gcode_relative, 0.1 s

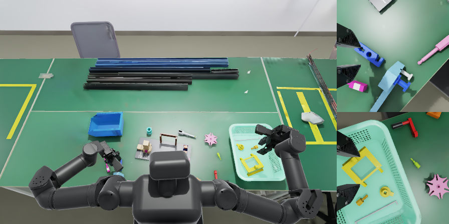R 318 -546 251, 6 16 -98, 94 -35 0, 51. L 275 346 84, 5 -2 -100, -66 75 -5, 33. Camera -161 -12 1384, 54 1 -84, 1 -100 -1

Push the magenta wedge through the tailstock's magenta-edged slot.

T1 G91 G1 X0.0 Y0.0 Z0.0 A0.0 B0.0 C0.0 S50.1
T2 G91 G1 X-10.1 Y13.5 Z-1.7 A2.2 B-1.8 C-3.3 S31.7
